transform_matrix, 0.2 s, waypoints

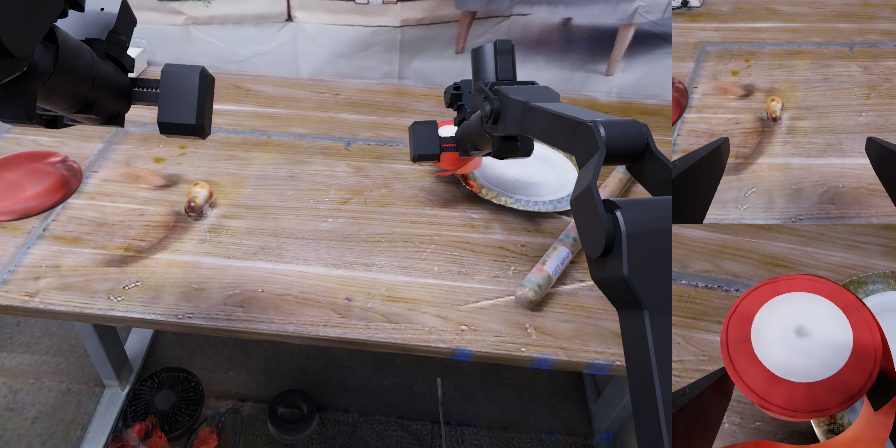R 639 -137 73, 71 12 -69, 18 -98 1, 75. L 352 245 269, 75 0 -66, 0 -100 -1, 86. Camera -98 12 536, 75 5 -66, 9 -100 2
right matrix: 0.681 0.179 0.710 0.639 0.130 -0.984 0.123 -0.137 0.720 0.009 -0.694 0.073; gripper: 0.075
left matrix: 0.660 -0.001 0.752 0.352 -0.005 -1.000 0.003 0.245 0.751 -0.006 -0.660 0.269; gripper: 0.086

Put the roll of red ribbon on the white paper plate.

right matrix: 0.694 0.014 0.720 0.655 0.017 -1.000 0.003 -0.245 0.720 0.010 -0.694 0.064; gripper: 0.036
left matrix: 0.659 -0.001 0.752 0.352 -0.005 -1.000 0.003 0.245 0.752 -0.006 -0.659 0.269
